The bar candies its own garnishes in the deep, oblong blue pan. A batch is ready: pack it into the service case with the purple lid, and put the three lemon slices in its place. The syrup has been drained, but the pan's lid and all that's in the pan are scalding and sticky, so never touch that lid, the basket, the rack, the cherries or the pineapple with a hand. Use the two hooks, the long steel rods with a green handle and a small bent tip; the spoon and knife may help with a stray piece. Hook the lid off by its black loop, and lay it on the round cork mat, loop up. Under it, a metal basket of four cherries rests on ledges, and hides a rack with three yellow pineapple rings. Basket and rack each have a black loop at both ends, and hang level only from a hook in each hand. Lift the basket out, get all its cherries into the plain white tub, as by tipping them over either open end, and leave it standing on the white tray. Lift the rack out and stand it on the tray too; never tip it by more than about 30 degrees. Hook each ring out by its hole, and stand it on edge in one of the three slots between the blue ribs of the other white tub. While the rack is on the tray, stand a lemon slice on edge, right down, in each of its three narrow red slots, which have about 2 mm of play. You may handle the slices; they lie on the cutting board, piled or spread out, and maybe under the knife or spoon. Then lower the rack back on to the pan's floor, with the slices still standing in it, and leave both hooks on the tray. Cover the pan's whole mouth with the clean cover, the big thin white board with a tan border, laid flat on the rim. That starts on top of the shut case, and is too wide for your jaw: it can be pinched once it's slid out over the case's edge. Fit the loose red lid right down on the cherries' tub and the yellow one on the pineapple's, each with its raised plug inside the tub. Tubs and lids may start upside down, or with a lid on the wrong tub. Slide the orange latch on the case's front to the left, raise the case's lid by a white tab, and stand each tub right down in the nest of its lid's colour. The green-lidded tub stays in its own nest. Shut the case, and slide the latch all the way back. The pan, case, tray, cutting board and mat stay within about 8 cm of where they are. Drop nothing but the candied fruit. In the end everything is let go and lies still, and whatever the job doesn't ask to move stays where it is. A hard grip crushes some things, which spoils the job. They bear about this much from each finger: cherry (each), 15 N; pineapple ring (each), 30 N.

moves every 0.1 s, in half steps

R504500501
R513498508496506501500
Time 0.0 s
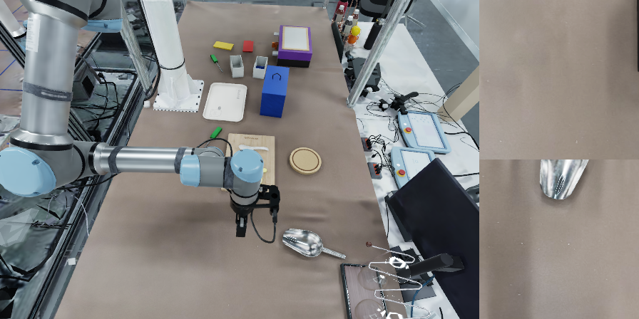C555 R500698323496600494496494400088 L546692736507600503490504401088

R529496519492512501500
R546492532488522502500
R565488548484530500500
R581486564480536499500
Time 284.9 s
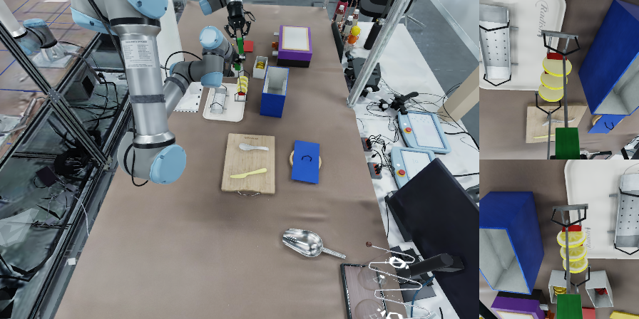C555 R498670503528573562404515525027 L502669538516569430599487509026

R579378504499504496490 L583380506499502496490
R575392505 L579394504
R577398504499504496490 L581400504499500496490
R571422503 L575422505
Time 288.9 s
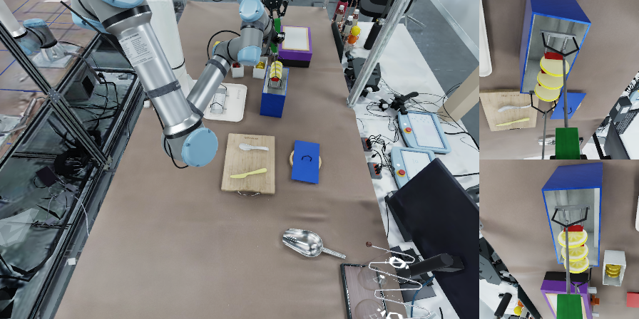C555 R537651506536572560407520532027 L544650541519567428598482509026

R510498501 L510500501
R508498501 L508500501
R506498501 L506498499
R506498501 L506498499
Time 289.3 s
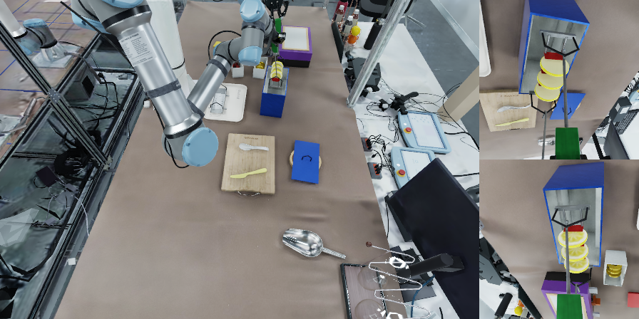C555 R538651506536572559407521532027 L544650541519567428598482509026

R504496501 L504498499
R504496499
R502496500
hold
R502510500 L502510500
R502522500 L502522500
R502534500 L502534500
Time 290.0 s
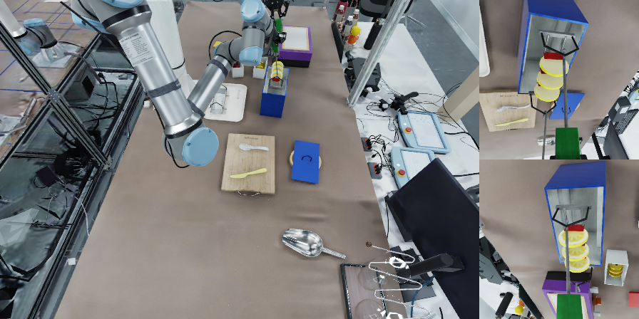C555 R539651506537571560408521532027 L545651541519567428598482509026

R500542498 L500540498
R498546498 L500548498
R498548498 L500550498
R498550498 L498552498
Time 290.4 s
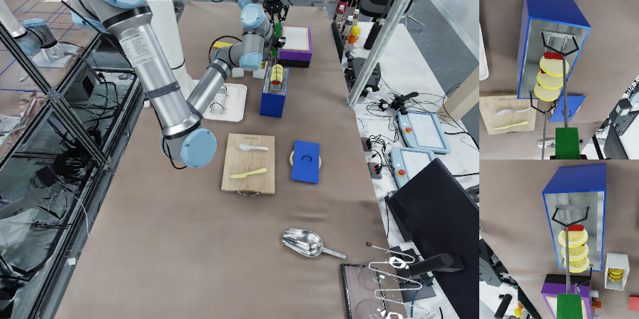C555 R539656506537571560408521532027 L545656540519567428598482509026

R498548500 L498550500
R500550500 L498550500
R500550500 L498550500
R500552498 L498552500500500498490
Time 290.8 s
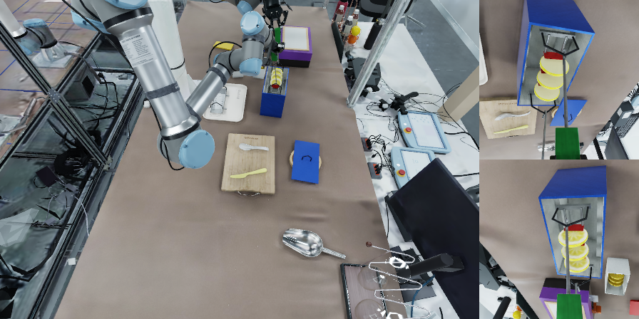C555 R539662506537571560408521532027 L545661540519567428598482509026

R500548498 L498550500
R498548498 L498550498
R498550498 L500550498
R498550498 L500550498
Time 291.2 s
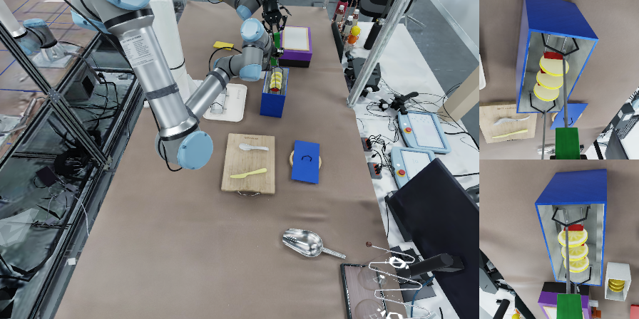C555 R539667506537571560408521532027 L545667540520567428598481509026

R498548498 L498548500
R498550498 L498550500
R500550498 L498550500
R500552498 L498552500
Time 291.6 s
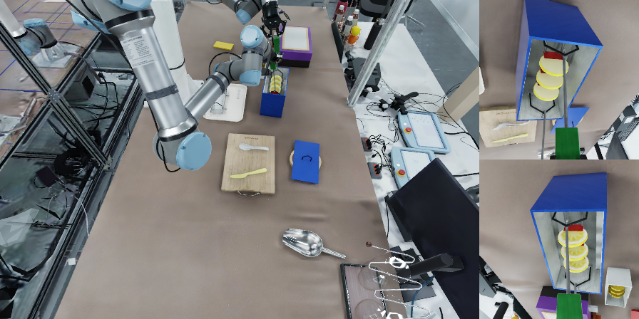C555 R539673505537571560408521532027 L545672540520566428598481509026

R500550498 L498550500
R500550498 L498550500
R498550498 L498550500
R498550498 L498552498
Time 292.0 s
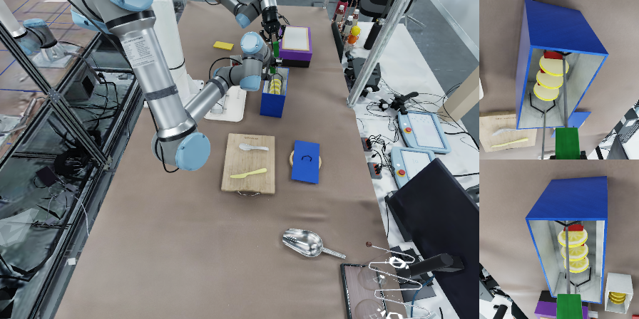C555 R539679505537571560408521532027 L545678540520566428598481509026

R498548498 L498550498
R498548498 L498550498
R498550498 L498550500
R498552498 L498552500
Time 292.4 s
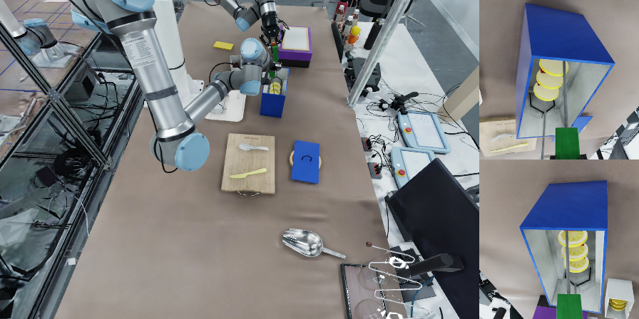C555 R539684505537571560408521532027 L545683540520566428598481509026

R498550498 L498550500
R500550500 L498550500
R500550500 L498550500
R500540500 L498542500
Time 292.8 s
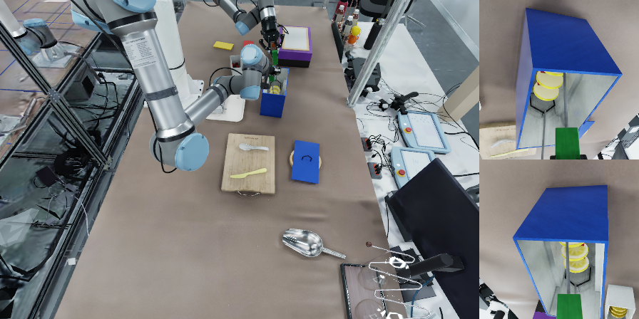C555 R539690505537571560408521532027 L545689540520566428598481509026

R498538500 L498538500
R498536500 L498536500
R498536500 L498536498
R498536500 L498538498
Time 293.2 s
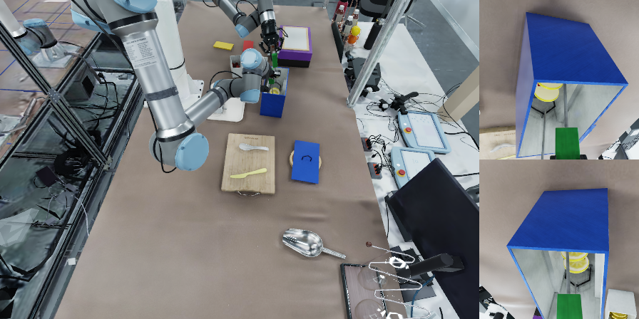C555 R539694505537571560408521532027 L545693540520567428598481509026

R499530510 L494530487
R503522522 L493522475
R504514532 L492512465
R505506542 L491508459
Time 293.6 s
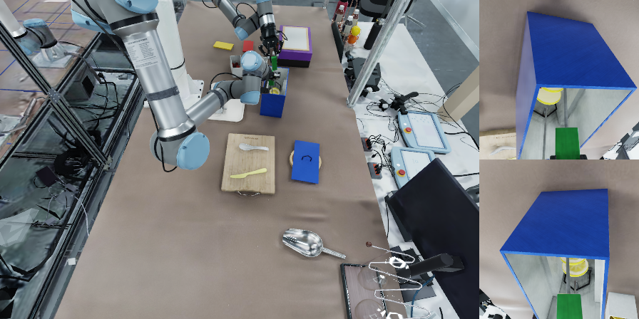C555 R539697507537571560408521532027 L545696537520566428598481509026

R504460534 L492462467
R503418524 L493418477
R500378514 L494378487
R501346506 L497346492
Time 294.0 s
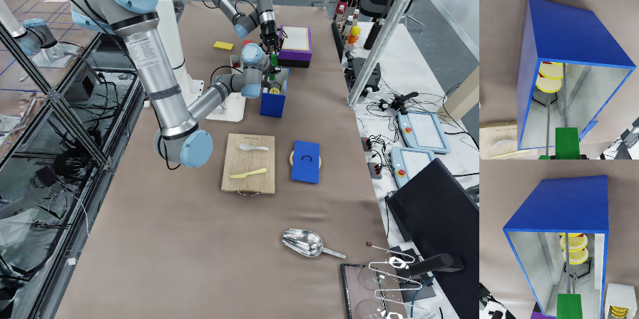C555 R540689511537572560407521532027 L544688534520567428598481509026

R500332502 L498332498
R500326500 L498326500
R500366500 L498366500
R498406500 L498408500
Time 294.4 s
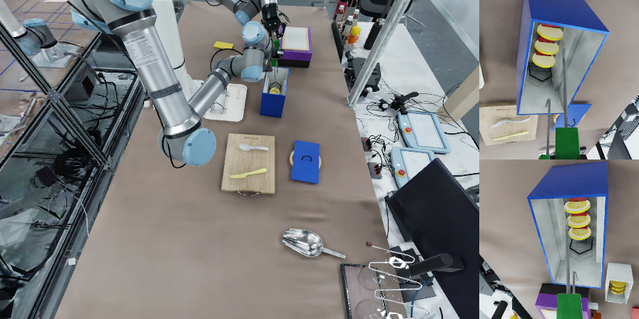C555 R540670511537572560408521532027 L544669534520567428598481509026

R498446500 L498446500
R498472500 L498472500
R500486500 L498488500
R500492500
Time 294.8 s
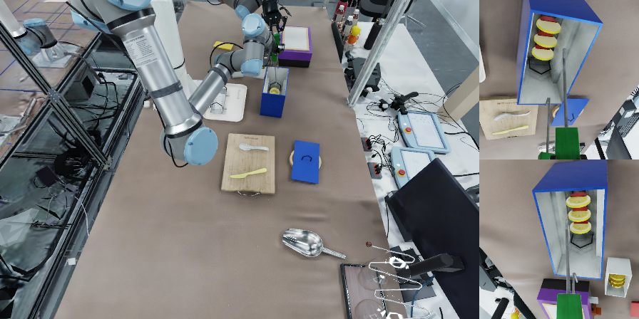C555 R540665511537572560408521532027 L544664534520567428598481509026

R500496500
L500506500
L500506500
L500506500
L500506500
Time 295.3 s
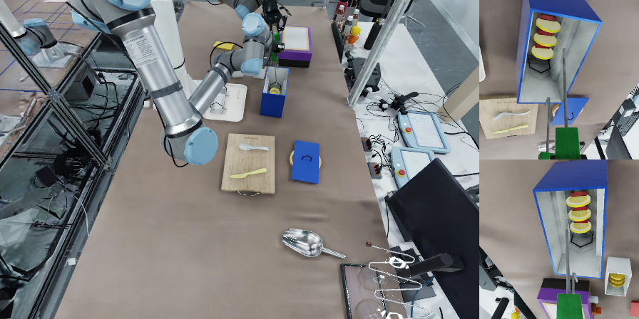C555 R540665511537571560408521532027 L544663534520566428598481509026

L500508500
L500506500
hold
hold
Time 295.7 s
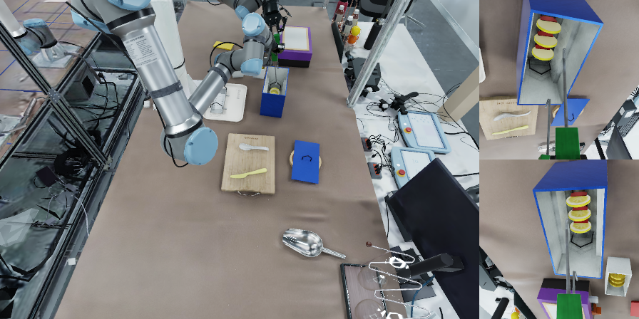C555 R540665511537571560408521532027 L544664534520567428598481509026

hold
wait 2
R491504491495488491490 L493502507503510492490
R484506484492476483490 L486506514506522481490
R482508482492476483490 L486506514506522481490
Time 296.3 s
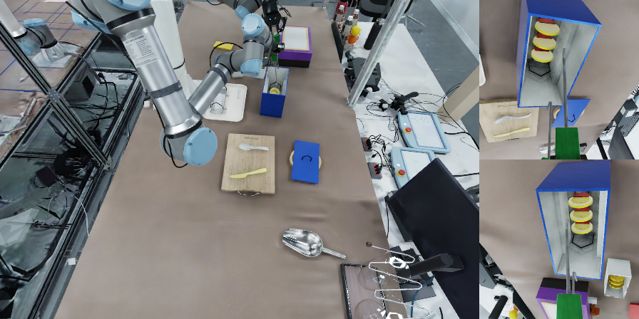C555 R539665510537571560407523530027 L544665534519567428598480507026

R477510477489468477490 L480506519507528475490
R473512475487462475490 L478506521506532471490
R477510479489468477490 L480504517507528475490
R475510475487464475490 L478506519507532473490
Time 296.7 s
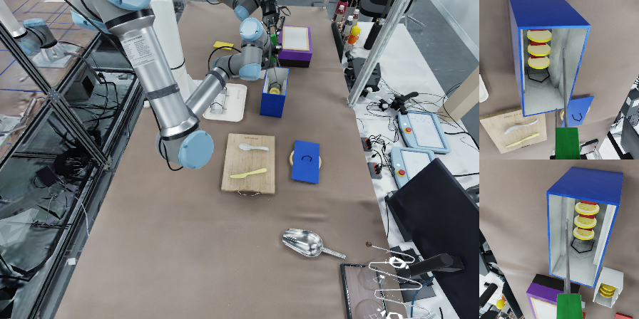C555 R536666508535571562407534514027 L541666537518567428595468494026

R472510473487462473490 L476506521508534471490
R477508477489468477490 L480506519507530475490
R475510475489464475490 L478506521508532471490
R472510473489462473490 L476506521508534469490
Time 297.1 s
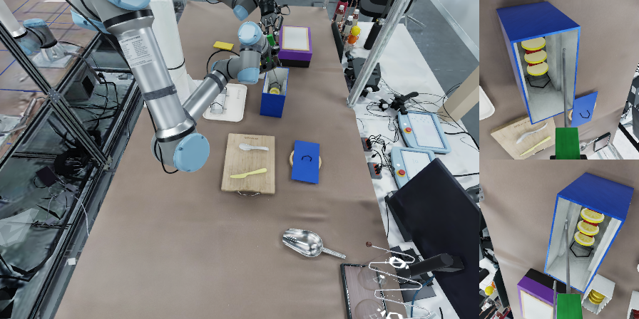C555 R533667505533570563410544498027 L539667539516568428589458480026

R477510477489468477490 L480506517507528473490
R475510475489464475490 L478506519506532471490
R472512473487462473490 L476508521508534471490
R477510477489468477490 L480506519507530475490
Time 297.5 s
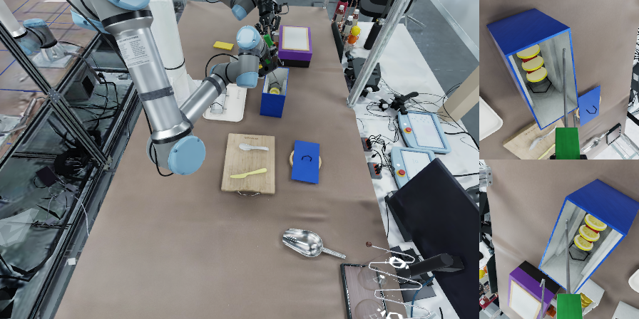C555 R530669502531570564417553483027 L537668542515568428580449468026

R474510473489464475490 L478506519509532473490
R472510471487460473490 L476508521508534469490
R477508477489466477490 L480506519507528475490
R475510475489464475490 L478506521508532471490
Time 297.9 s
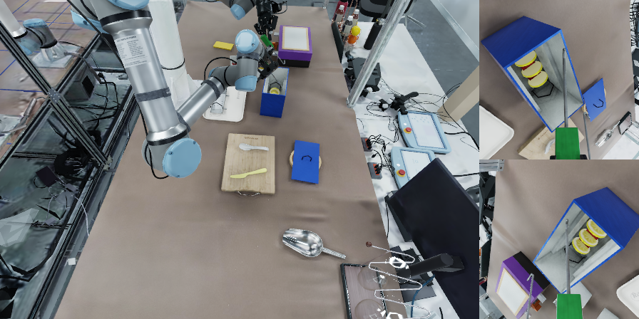C555 R527670499528570565426560468027 L534670544513569429568442456026

R472510473489462473490 L476508521508534471490
R477508477489468479490 L480506519507528475490
R475510475489464475490 L478508519507532473490
R472512473489462473490 L476508521508534469490
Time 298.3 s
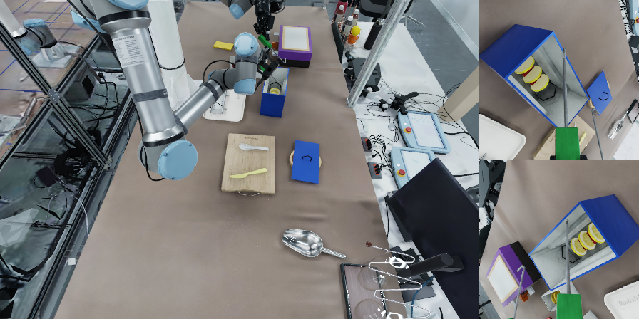C555 R524671497526571566438565455027 L532671547512570430555436446026

R477510477489468477490 L480506517507530475490
R475512475489464475490 L478508519506532471490
R472514473489462473490 L476510519508534469490
R477512479491468477490 L480508517507530475490
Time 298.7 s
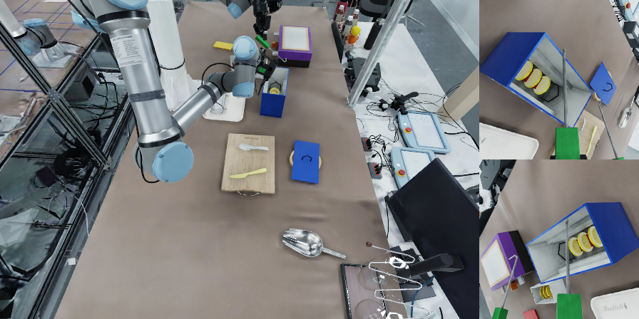C555 R522672494524571566451568445027 L530672549511571430542433439026

R475514477491464473490 L480512517506532471490
R473516475490460471490 L478514519506536471490
R477514481493468477490 L482512514505530475490
R473516479493464475490 L478512517505534473490
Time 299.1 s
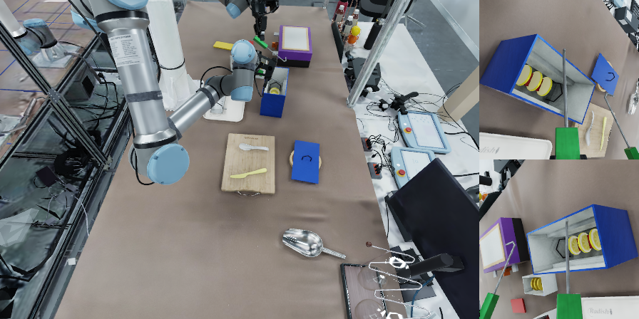C555 R518674491521571567470570435027 L527674551510572431523431432026

R471518479493462473490 L476514517506536471490
R476518483493468477490 L479512513505530475490
R473522481493464473490 L478514515505534473490
R471526479494462470490 L476516515504536471490
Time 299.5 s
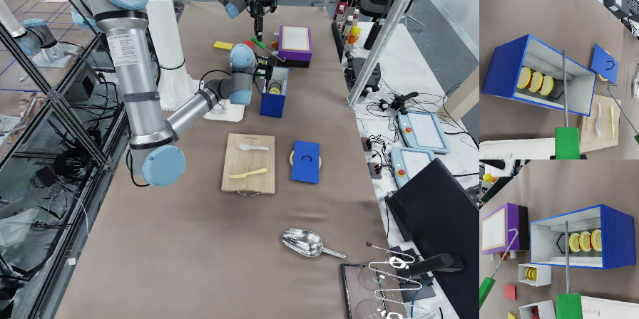C555 R516675489520571568485571431027 L525676553509572431508431428026

R476522483495468476490 L479514513503530475490
R473524481495464474490 L477516513505534473490
R471526479495462472490 L478518515504536471490
R476522483495468476490 L481514512503530475490
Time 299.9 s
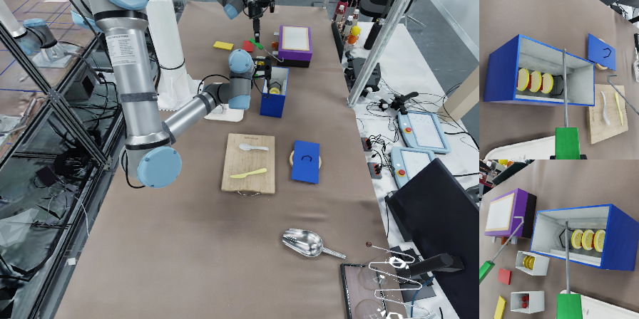C555 R513678487517570569504570428027 L522678555507573432491432427026

R473524481495464472490 L477516513504534471490
R471526479494462470490 L475518513504536471490
R476522483495466474490 L479514511503532475490
R473524481495464472490 L479516513505534473490
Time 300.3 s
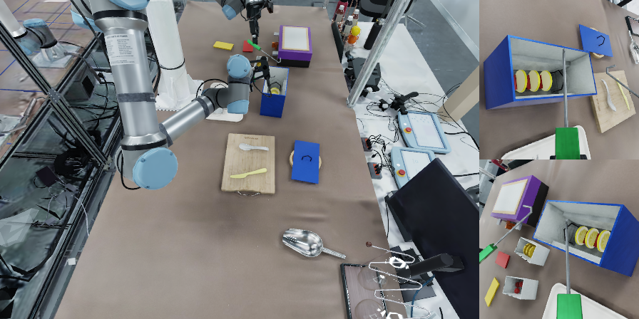C555 R509680485515570570525566429027 L520681557506574432471437428026

R471526479494462470490 L478518515504536471490
R476524483495468476490 L479514513503530475490
R473526481495464474490 L477516513505534473490
R471526479493462473490 L478518515504536471490
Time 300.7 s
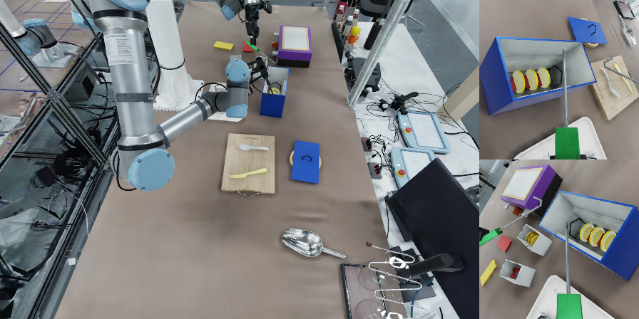C555 R507683483513570571542561433027 L517683559504574433455442432026

R476522483495468476490 L481514512503532475490
R473524481495464474490 L479518513505534473490
R471528481495462472490 L477518513504536471490
R476524483495468476490 L479516511503532475490
